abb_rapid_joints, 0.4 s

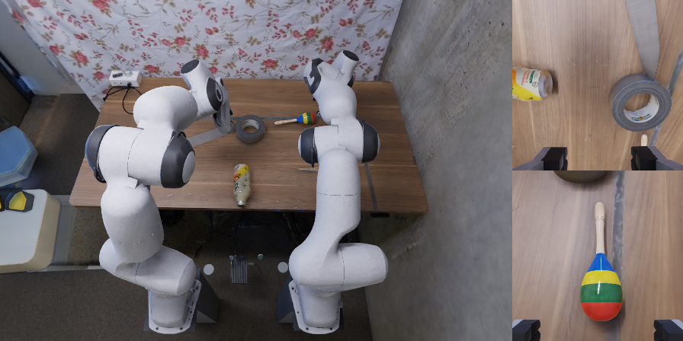R joints 2 55 -15 -67 31 114 -73, 749 -309 119, -2 27 -96, 99 10 1, 75. L joints -18 15 5 -117 -34 134 -40, 579 66 234, 3 -39 -92, 100 9 0, 42. Camera -185 -22 1163, 50 -1 -87, 0 -100 1
T_ROB_R: MoveAbsJ [1.6,55.5,-15.4,-66.6,30.8,114.1,-72.7], vmax, fine, tool0;
T_ROB_R: g_MoveTo 75.4;
T_ROB_L: MoveAbsJ [-18.3,14.7,5.2,-117.4,-33.6,134.4,-40.0], vmax, fine, tool0;
T_ROB_L: g_MoveTo 42.0;

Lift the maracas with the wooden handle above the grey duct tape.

T_ROB_R: MoveAbsJ [1.7,56.6,-15.5,-64.7,29.9,113.4,-71.6], vmax, fine, tool0;
T_ROB_R: g_MoveTo 75.3;
T_ROB_L: g_MoveTo 41.7;
